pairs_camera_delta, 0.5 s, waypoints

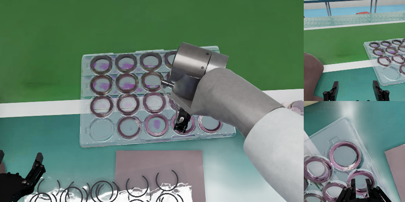R 75 51 737, 0 39 92, -40 84 -36, 20. L -260 113 601, 6 -73 68, 100 6 -2, 70. Camera 705, -1 -43 -90

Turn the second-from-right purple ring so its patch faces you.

R: position x=+1 y=+4 z=-3 rotation rx=-0.6 ry=+16.6 rz=+39.1 grip=+11
